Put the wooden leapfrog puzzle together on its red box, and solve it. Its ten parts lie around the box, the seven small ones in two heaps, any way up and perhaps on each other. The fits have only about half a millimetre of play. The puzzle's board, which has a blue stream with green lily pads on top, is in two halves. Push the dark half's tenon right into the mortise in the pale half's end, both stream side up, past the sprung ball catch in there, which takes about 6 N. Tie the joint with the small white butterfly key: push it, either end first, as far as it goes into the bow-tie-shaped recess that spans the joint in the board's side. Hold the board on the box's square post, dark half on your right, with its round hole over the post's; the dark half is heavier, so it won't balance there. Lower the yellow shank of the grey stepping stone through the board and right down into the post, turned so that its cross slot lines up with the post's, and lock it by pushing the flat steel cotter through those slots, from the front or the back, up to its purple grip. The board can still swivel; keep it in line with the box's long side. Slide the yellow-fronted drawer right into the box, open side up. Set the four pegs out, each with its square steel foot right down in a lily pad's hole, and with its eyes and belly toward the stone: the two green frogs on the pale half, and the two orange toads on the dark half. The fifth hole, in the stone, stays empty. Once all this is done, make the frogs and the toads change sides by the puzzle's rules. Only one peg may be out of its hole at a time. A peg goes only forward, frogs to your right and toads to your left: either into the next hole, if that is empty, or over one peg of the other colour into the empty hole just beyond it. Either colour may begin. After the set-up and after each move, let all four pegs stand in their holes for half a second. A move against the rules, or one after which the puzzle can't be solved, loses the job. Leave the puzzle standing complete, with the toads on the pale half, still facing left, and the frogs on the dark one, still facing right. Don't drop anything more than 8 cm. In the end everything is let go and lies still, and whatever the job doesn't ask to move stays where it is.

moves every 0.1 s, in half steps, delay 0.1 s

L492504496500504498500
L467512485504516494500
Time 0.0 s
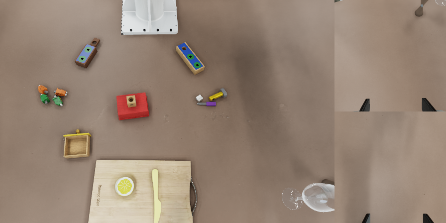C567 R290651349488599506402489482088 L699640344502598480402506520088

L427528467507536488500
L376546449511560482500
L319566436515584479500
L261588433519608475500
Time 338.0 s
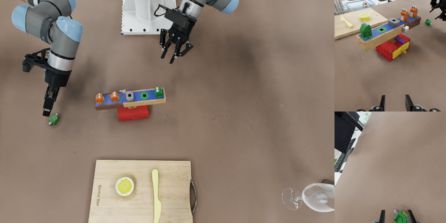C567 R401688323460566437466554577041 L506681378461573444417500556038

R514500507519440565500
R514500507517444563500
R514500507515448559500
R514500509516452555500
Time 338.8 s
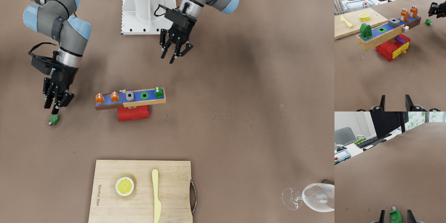C567 R404687325460556428421518558041 L506681378461573444417500556038

R508500504507476532500
R508500504507482524500
R508500504505486518500
R506500502504492510500
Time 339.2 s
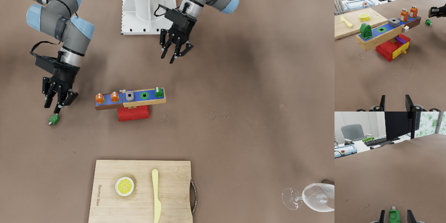C567 R404687325460553425413504550041 L506681378461573444417500556038

R504500502502494506500
hold
hold
hold
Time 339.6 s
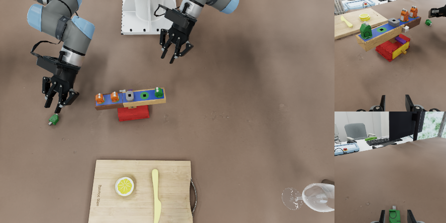C567 R405687325460552425412501547041 L506681378461573444417500556038

hold
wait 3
R500510500496502502500
R500520500492502506500
R500528500488502507500
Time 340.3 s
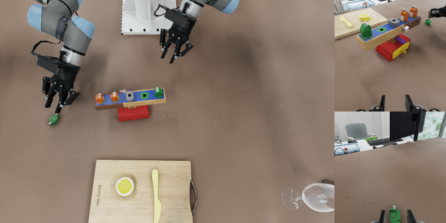C567 R405687326460552424412500547041 L506681378461573444417500556038

R502530498488502509500
R502530498488500509500
R502528498488500509500
R502526498490500508500
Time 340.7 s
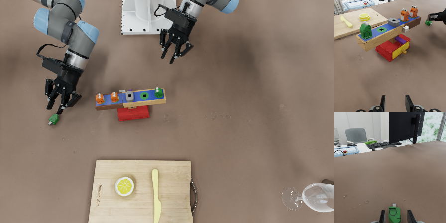C567 R405691325458547422412500547041 L506681378461573444417500556038

R500524498492500508500
R500522496492500506500
R500516496494500504500
R498514494
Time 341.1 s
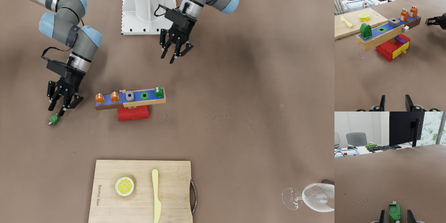C567 R405694325457542420412499547041 L506681378461573444417500556038

R498512492
R496510492498500502500
R498508492
R496506490
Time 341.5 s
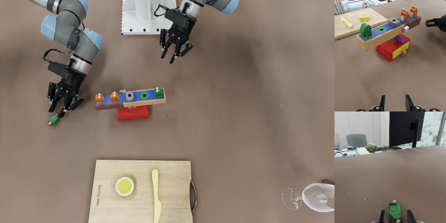C567 R404696325456541420412499547041 L506681378461573444417500556038

R496506490
R496504490
R496504490
R496502490
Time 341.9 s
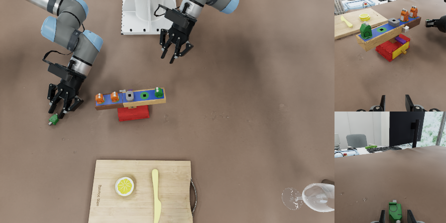C567 R404697324456540420412499547041 L506681378461573444417500556038

R498502490
R498502492
R498502492
R496502492
